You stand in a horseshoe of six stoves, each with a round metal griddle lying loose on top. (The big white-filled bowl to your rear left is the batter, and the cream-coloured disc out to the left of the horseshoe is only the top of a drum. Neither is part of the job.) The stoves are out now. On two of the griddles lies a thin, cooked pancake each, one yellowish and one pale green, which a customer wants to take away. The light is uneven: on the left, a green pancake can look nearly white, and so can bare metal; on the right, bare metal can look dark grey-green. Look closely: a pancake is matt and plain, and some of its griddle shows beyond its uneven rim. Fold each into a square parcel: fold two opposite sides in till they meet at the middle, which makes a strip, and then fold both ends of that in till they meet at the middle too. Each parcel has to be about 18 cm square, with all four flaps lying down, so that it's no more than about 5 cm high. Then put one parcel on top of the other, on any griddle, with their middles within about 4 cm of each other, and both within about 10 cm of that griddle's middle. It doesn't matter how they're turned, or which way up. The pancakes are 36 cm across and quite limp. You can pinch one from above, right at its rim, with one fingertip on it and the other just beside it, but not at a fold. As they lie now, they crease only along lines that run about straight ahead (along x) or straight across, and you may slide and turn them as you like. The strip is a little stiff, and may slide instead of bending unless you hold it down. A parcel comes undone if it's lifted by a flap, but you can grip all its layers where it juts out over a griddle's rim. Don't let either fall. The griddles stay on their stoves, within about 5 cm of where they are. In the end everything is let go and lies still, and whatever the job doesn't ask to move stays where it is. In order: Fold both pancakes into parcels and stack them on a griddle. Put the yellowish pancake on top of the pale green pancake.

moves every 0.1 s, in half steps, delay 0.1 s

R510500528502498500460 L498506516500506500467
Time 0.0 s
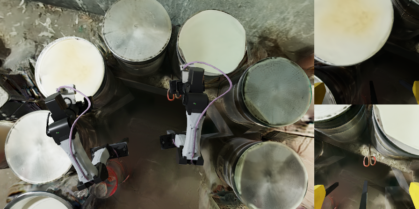C586 R534752295494590544599500514094 L414748273494588548599499515094

R520500558504496501460 L495512534498514500467
R525500577506496503473 L493516543498518500482
R525498589508494503484 L496518552500522500477
R525496587512492504487 L498510552504524501478
R524494583512490504494 L498504550506524501488
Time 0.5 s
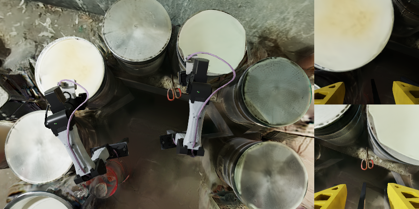C586 R539754306494590543599500514043 L413753279497590544600499509046

R528498581512490504500 L498506554506526501500
R532502582512488504500 L500510555506526501500
R533504578512490502500 L500510553506526499500
R535508578512490502500 L500510553506526499500
R535508576512490502500 L500510553506526499500
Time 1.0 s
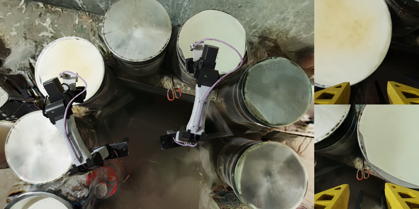C586 R546756321492588547599501516040 L412757289502590544600500496040

R536508572512490502500 L501510549506524499500
R524504552510490503500 L503506535506520499500
R520504543510490503500 L503502531506518499500
R517500537510492503500 L504500527506516499500
R517502537510492502500 L504500529506514499500
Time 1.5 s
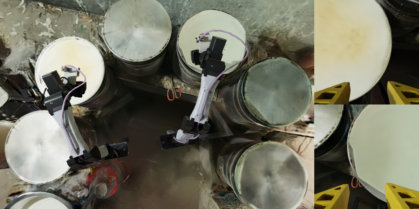C586 R553759331490586550598500519040 L411761296507589544599500485040

R517504535508494501500 L504504525505514497500
R514504530506494503500 L505500521505512497500
R512502528506494503500 L505498519505510497500
R511500524506494503500 L505496517505510497500
R509502522506494503500 L504498517505510497500
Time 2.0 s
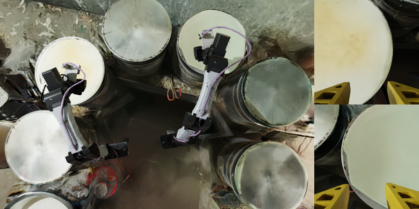C586 R556761336490585552598499520040 L411762299509589544598500480040

R509502522506496503500 L504500517505510497500
R507502519504496503500 L504500515505508497500
R505500517504496503500 L504496513505506497500
R502498512504496503500 L505494509503506496500
R501498508 L505496507
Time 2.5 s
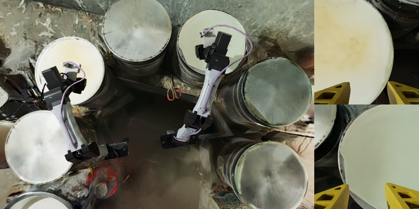C586 R558762338490585552598499521040 L411763301510589545597501477040

R499498508 L505496507
R499498508 L506496503
R499500506 L506496503
R499500504 L504498499
hold
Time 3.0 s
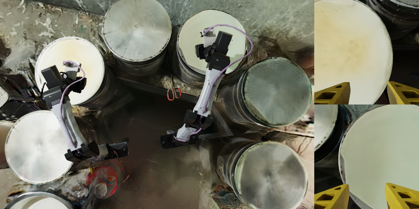C586 R558761339488584553598500522040 L411762302512588546597500475040

hold
hold
hold
hold
hold
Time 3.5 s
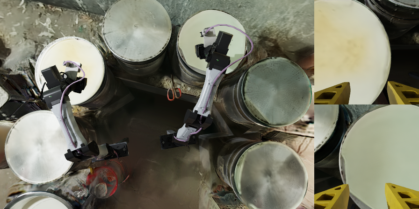C586 R558761339488584553597500522040 L412762301513588545597499475040

R483522507 L514524504500498502500
R463546515 L531546509500496502500
R449568516498504500500 L547568513
R452544511 L539544512504494503500
R457522516509508495500 L534530517511492506500
R463512519513510494500 L533530519513490508500
